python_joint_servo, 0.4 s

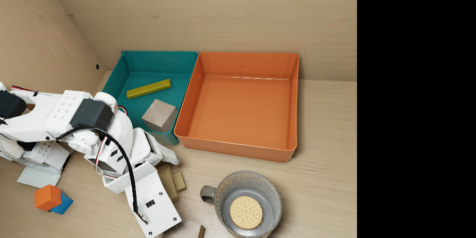R joints 0 25 -24 87 42, 248 2 65, 5 -3 -100, -78 -62 -2, 48. Camera 403 -91 402, -34 47 -82, 93 26 -24
arm.servo_j([0.005, 0.440, -0.411, 1.511, 0.727])
arm.gripper.move(0.048)

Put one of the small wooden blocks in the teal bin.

arm.servo_j([0.011, 0.472, -0.376, 1.467, 0.692])
arm.gripper.move(0.047)
